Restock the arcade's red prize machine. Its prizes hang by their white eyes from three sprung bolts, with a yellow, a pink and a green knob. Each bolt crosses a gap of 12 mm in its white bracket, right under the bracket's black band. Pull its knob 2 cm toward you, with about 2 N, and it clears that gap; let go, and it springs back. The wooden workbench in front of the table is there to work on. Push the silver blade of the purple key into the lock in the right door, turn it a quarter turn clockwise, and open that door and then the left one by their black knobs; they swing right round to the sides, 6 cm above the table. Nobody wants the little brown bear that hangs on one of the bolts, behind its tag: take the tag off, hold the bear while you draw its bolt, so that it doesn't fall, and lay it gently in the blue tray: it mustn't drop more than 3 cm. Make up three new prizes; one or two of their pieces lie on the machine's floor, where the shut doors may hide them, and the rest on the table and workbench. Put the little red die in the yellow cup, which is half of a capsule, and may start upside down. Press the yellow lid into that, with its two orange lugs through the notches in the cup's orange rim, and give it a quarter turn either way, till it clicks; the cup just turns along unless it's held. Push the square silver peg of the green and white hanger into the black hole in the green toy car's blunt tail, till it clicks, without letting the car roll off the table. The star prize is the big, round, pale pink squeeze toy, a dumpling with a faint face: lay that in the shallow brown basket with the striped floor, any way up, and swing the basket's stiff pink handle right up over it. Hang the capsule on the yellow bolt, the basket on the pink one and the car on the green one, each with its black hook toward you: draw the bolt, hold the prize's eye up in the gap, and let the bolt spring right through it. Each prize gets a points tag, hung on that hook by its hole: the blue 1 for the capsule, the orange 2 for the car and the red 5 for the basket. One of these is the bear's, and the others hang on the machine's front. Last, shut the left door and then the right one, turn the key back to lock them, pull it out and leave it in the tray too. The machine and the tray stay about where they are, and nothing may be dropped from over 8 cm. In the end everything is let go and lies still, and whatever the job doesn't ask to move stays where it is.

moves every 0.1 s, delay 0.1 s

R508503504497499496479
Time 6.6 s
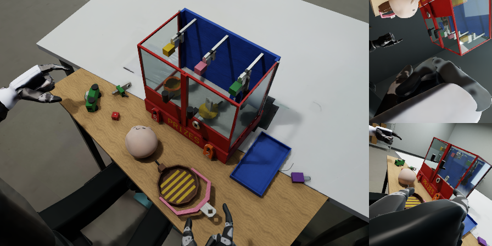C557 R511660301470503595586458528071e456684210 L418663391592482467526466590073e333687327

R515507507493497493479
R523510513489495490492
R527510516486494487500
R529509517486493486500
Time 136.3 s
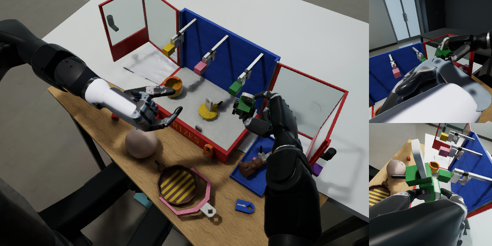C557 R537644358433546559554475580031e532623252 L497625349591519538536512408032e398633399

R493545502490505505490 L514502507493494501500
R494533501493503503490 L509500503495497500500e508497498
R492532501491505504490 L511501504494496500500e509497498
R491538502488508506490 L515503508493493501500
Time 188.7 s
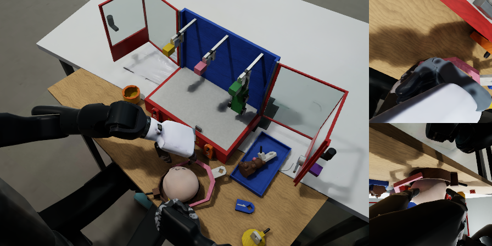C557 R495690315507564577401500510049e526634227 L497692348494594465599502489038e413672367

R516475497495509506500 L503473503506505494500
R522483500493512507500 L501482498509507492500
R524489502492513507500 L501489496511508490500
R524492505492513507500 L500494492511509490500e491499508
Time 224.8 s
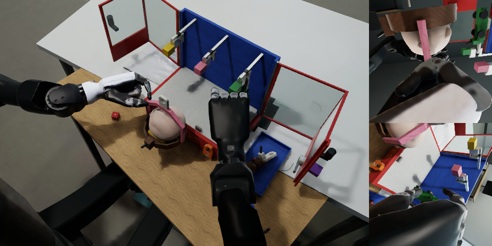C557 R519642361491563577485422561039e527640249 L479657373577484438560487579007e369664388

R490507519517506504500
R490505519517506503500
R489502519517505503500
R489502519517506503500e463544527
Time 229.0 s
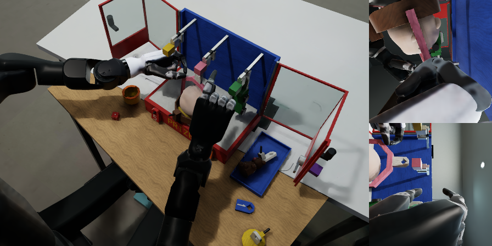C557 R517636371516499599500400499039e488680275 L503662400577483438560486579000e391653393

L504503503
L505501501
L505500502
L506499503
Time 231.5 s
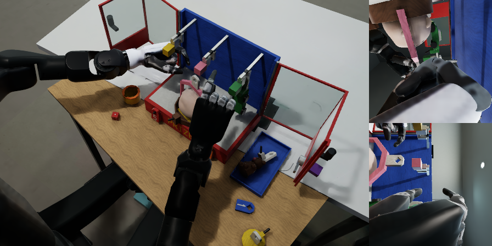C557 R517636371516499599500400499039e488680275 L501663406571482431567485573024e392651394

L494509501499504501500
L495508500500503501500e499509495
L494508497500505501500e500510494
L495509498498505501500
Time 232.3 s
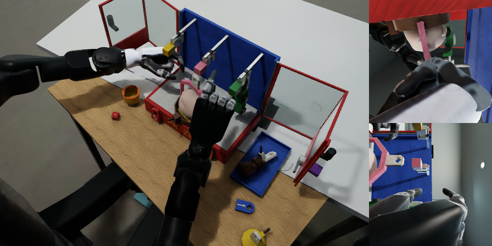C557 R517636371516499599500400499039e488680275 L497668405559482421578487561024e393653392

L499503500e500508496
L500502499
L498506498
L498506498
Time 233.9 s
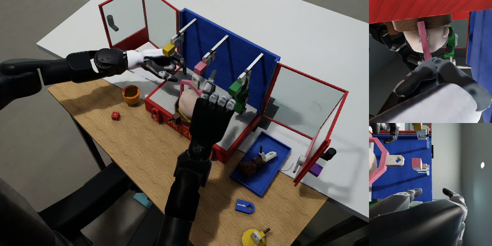C557 R517636371516499599500400499039e488680275 L499667402558481421578488561024e394655391

L506498492e503508494
L504498493
L504499492
L504499493
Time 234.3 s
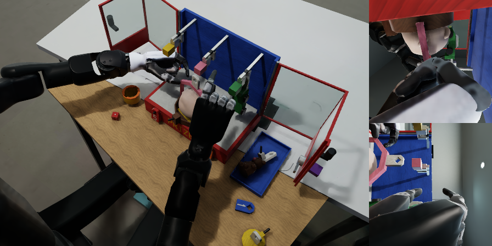C557 R517636371516499599500400499039e488680275 L500667400558482421579488561025e395657389

L504498494
L503498496
L501499498
hold
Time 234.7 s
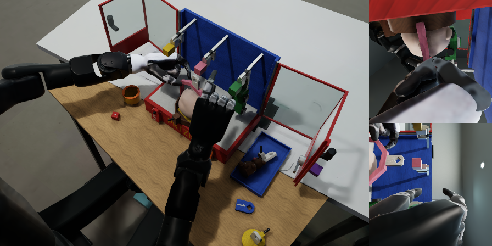C557 R517636371516499599500400499039e488680275 L501667398558482421579488561025e395657389

hold
hold
L501499500501500499472
L500499500501500499472
L500499500500500500493
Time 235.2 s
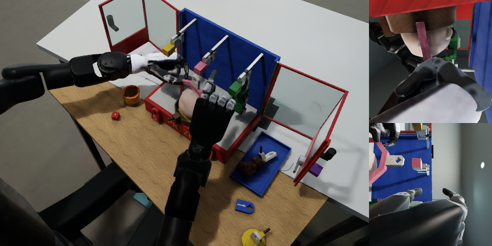C557 R517636371516499599500400499039e488680275 L502666398558482421579488560009e395658389

L500499500500500500495
L500499501500499500495
L500499501500499500495
hold
hold
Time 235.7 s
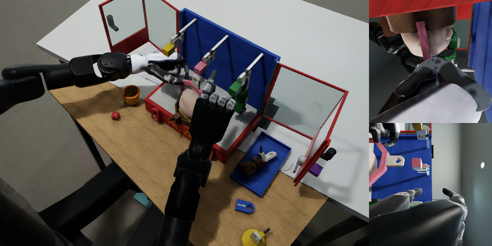C557 R517636371516499599500400499039e488680275 L502666398559482421578488561009e395658389

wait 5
L500496501
L501492501
L503492503500497499495
L504493506500495499495
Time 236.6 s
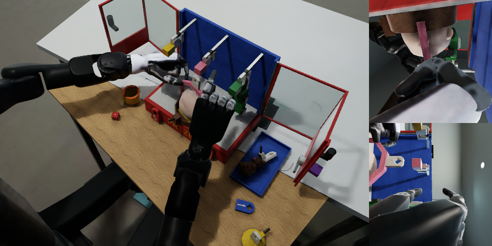C557 R517636371516499599500400499039e488680275 L502666397559482421578489561009e395657389

L505495506500494499495
L507497507500493499495
L507497507500493499495
L507498504500493500495
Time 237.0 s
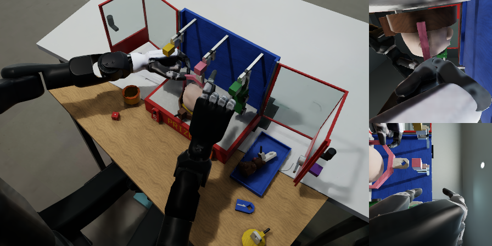C557 R517636371516499599500400499039e488680275 L504665401567482428571488569009e395658389

L506497501500496499495
L505497500500497499495
L506498503500496499495
L505498503500496499495
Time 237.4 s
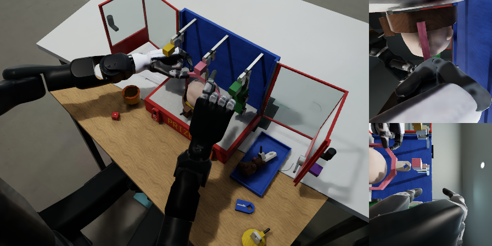C557 R517636371516499599500400499039e488680275 L506665403572483433566488574009e396658388

L506498503499496499495
L506498503499495499495
L504497501
L502498498
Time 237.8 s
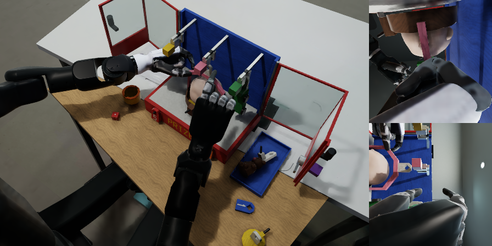C557 R517636371516499599500400499039e488680275 L507665405576482438561488578009e397659388

L501498498
L501498499
L501498499
L501498500
L501498500
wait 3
R492506506 L501498500
R484513512 L501497500
R479517517 L501497499
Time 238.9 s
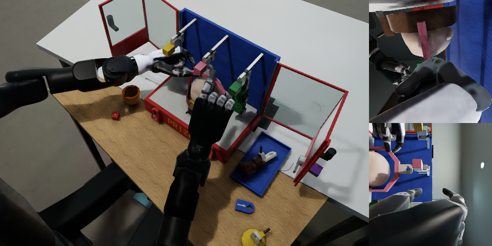C557 R516637372516499599499400499039e486680276 L508664404576482438561488578009e397659387

R479516517 L501498499
R484511514 L501498499
R492505514 L501499500
R498501515 L501498500
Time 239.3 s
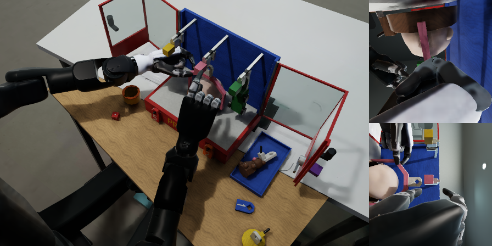C557 R510643378516500599500400499039e482681280 L508664404576482438561489578009e397659387

R500498514 L501498500
R500496512 L501498500
R500497509 L501498500
R500497508e496496510 L501498500
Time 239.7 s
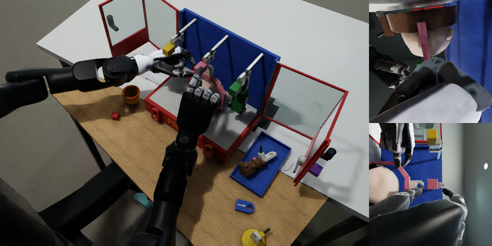C557 R510644382516500599500400500039e481679284 L508665404576482438561489578009e397659387

R500497508 L501497500
R500498508 L501498500
R499498508
R500497505
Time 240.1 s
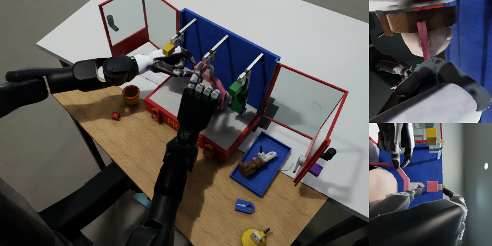C557 R511644385516500599501400500039e481678287 L508664404576482438561489578009e398659387

R499497502
R500498500
R500498500
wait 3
R500499500500500499471
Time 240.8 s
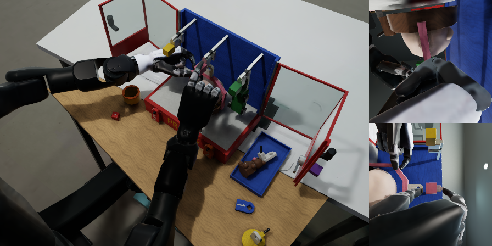C557 R511644386516500599500400500039e481677288 L508664404576482438561489578009e398659387

R500500500500500499471
R500500500500500500489
R499501500500500500494
R500501500500500500494
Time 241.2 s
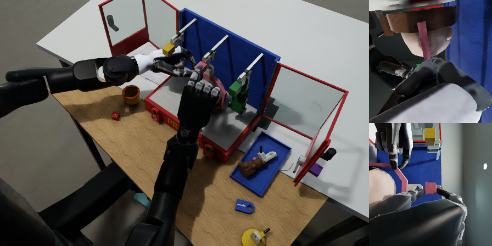C557 R511644386516499599500400499020e481677288 L508664404576482438561489578009e398659387

R500500500500500500494
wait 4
R496500496
R493500491
R490499488
R489499488
R493499492
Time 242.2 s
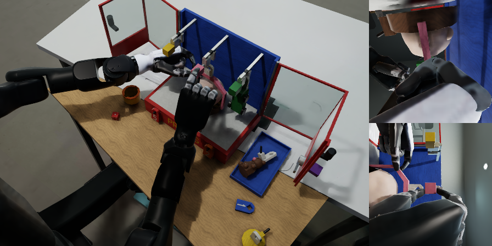C557 R509644383516500599500400500019e479679286 L508664404576482438561489578009e398659387

R496499496
R498499498 L499495500
R497497499 L499489500
R497497499 L500490500
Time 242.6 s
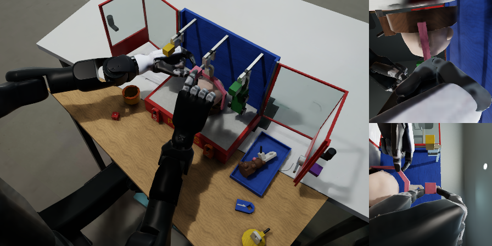C557 R508644382516500599500400500019e479680285 L508663403576482438561489578009e398659387

R498497499 L499490502
R498497499 L499491503
R498497499 L499490502
R498497499 L499489502
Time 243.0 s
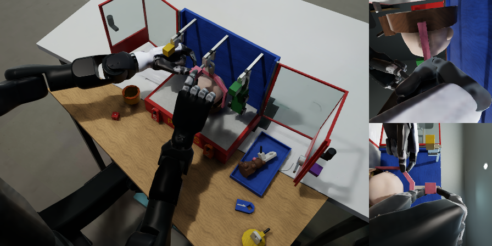C557 R508644382517500599501400500019e479680285 L509660403576482438562489578009e397657388

R498497499 L499490502
R498497499 L498491503
R498497499 L499493502
R498497499 L499495502
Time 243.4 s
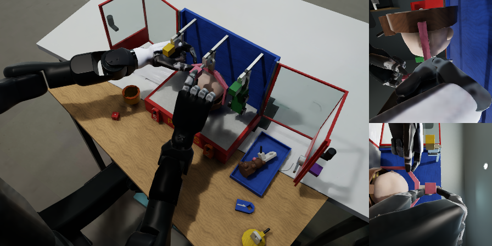C557 R508644382517500599501400500019e479680285 L508657404576482437562489578009e397656389

R498497499 L499498501e498494504
R497497499 L499499501e498494504
R497497499 L499499501
R498497499 L499498501
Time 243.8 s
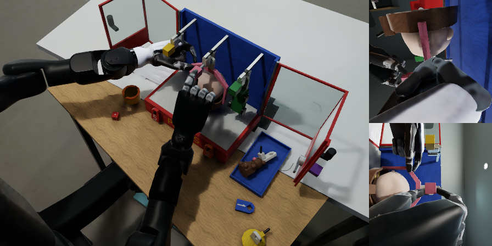C557 R508644382517500599501400500019e479680285 L508657404576482438561489578009e397655390

R498497499
R498497499
R498497499
R498497499
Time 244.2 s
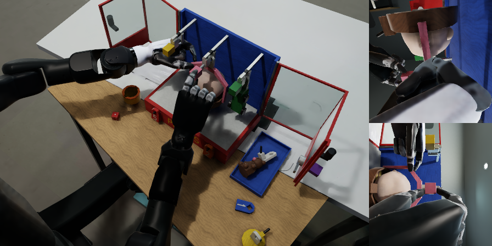C557 R508644382517500599501400500019e479680285 L508656404576482438561488578009e397654390

R498497499
R498497499
R497497499
R497497499
R498497499501500499523
R498497499501500499523
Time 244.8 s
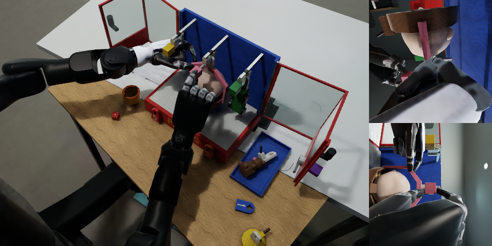C557 R508644382517500599500400500021e479680284 L508656404576482438561489578009e397654391

R498498500501500499512
R502504502
R502503501
R501502501
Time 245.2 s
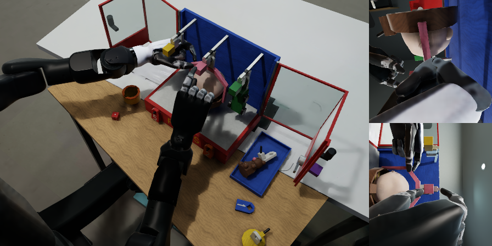C557 R507643381516498599499400498032e478680284 L508656404576482438561489578009e397654391

R501502501
hold
hold
hold
hold
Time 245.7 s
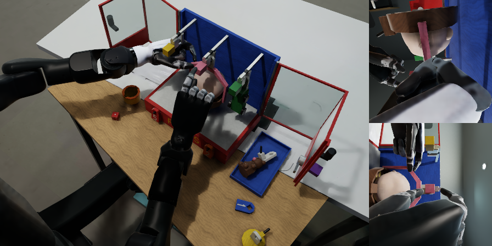C557 R507643382517499599500400499032e478681284 L508656404576482438561489578009e397654391

R500499489
R499498481
R499499478
R501504486
R502502489
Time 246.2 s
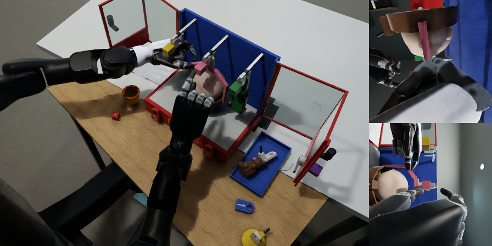C557 R507642376516498599499400498032e478682280 L508656404576482438561489578009e397654391

R502499490
R502498490
R503499491
R503498491
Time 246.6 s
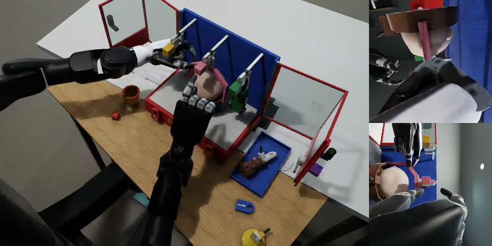C557 R507641373516498599499400498032e479684276 L508656404576482438561489578009e397654391

R503498491e495504494
R503498492e495504495
R503499493
R500500497
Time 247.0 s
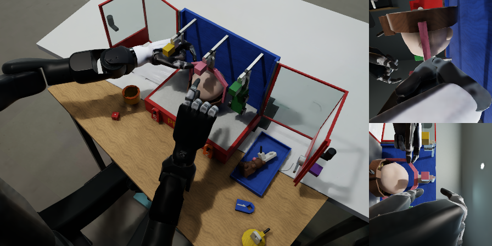C557 R508640370517499599499400499032e478685274 L508656404576482438561489578009e397654391

hold
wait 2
L500500500500500500524
L500500500500500500524
L500500501500500500514
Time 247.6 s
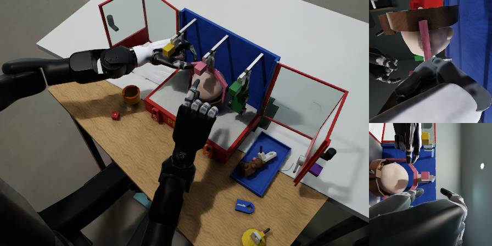C557 R508640370517499599499400499032e478685274 L508656404576482438561489578016e397654391

L500501501500500501505
hold
hold
hold
